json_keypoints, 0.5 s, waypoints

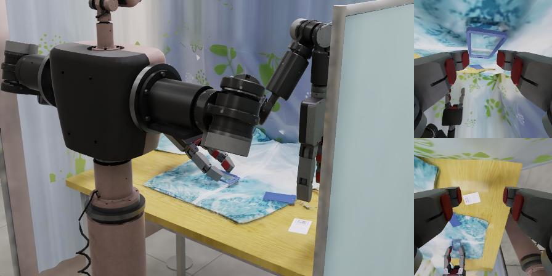R 344 -419 161, 1 0 -100, -100 -3 -1, 106. L 522 13 39, 11 -80 -58, 99 12 2, 64. Camera -843 -989 752, 74 59 -33, 62 -78 0
{"right": {"points": [341.8, -418.7, 281.0, 406.4, -416.4, 161.9, 280.7, -420.7, 160.1]}, "left": {"points": [508.7, 109.0, 108.7, 564.0, 17.8, 39.5, 480.6, 7.3, 37.7]}}

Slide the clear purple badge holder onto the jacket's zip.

{"right": {"points": [340.1, -417.0, 280.0, 404.8, -414.7, 160.9, 278.9, -419.0, 159.1]}, "left": {"points": [510.4, 94.4, 108.6, 565.4, 2.6, 40.0, 482.3, -7.1, 37.4]}}
